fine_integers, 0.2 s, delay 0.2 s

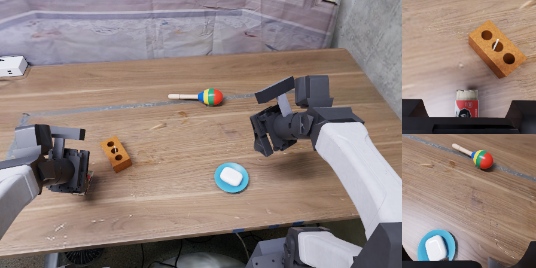R 267 -235 131, 62 30 -72, 42 -91 -1, 57. L 265 253 52, 55 -14 -82, -25 -97 -1, 34. Camera -128 2 699, 62 -11 -78, -16 -99 1
26698,-23518,13115,-27052,-5900,-10802,5671,26488,25268,5160,29100,-3795,9092,3382

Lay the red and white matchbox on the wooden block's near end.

26697,-23509,13117,-27050,-5901,-10802,5632,28612,22151,13375,25561,-11233,7705,2957
